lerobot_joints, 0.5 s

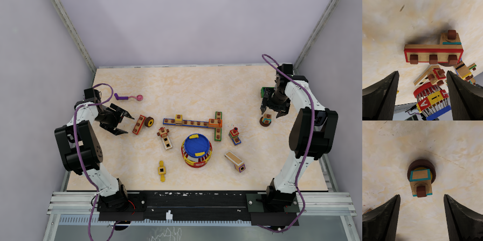R joints -6 108 87 -53 3 13, 383 -350 84, 24 -8 -97, -33 -94 0, 62. L joints 17 100 67 -45 25 -44, 335 311 71, 29 -35 -89, 78 -45 43, 67. Camera -157 25 959, 50 4 -87, 1 -100 -4
{"right_j1.pos": -6.0, "right_j2.pos": 108.3, "right_j3.pos": 86.7, "right_j4.pos": -52.8, "right_j5.pos": 3.5, "right_j6.pos": 12.5, "right_grip.pos": 64, "left_j1.pos": 16.7, "left_j2.pos": 99.6, "left_j3.pos": 66.6, "left_j4.pos": -45.0, "left_j5.pos": 24.7, "left_j6.pos": -43.7, "left_grip.pos": 69}

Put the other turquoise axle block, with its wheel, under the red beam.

{"right_j1.pos": -6.2, "right_j2.pos": 110.0, "right_j3.pos": 80.3, "right_j4.pos": -43.7, "right_j5.pos": 1.5, "right_j6.pos": 6.0, "right_grip.pos": 63, "left_j1.pos": 16.7, "left_j2.pos": 99.6, "left_j3.pos": 66.6, "left_j4.pos": -45.0, "left_j5.pos": 24.7, "left_j6.pos": -43.7, "left_grip.pos": 70}
